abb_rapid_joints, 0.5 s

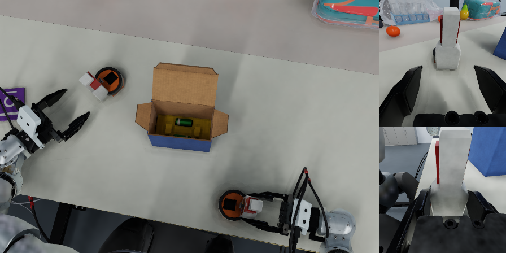R joints -36 -56 84 40 87 -59 92, 199 -126 40, -8 98 -17, 100 7 -2, 42. L joints -27 71 -85 36 -112 -60 -48, 300 282 45, 87 -48 -12, -48 -88 2, 66. Camera 115 -26 899, 24 7 -97, 28 -96 0
T_ROB_R: MoveAbsJ [-36.2,-56.4,83.6,40.0,86.5,-59.2,91.8], vmax, fine, tool0;
T_ROB_R: g_MoveTo 41.9;
T_ROB_L: MoveAbsJ [-26.7,71.0,-84.8,36.1,-111.9,-60.4,-48.5], vmax, fine, tool0;
T_ROB_L: g_MoveTo 65.9;

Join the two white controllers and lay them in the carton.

T_ROB_R: MoveAbsJ [-36.2,-56.4,84.3,40.1,86.3,-57.9,91.9], vmax, fine, tool0;
T_ROB_R: g_MoveTo 27.6;
T_ROB_L: MoveAbsJ [-31.6,63.8,-82.7,46.2,-108.0,-56.6,-48.3], vmax, fine, tool0;
T_ROB_L: g_MoveTo 64.6;
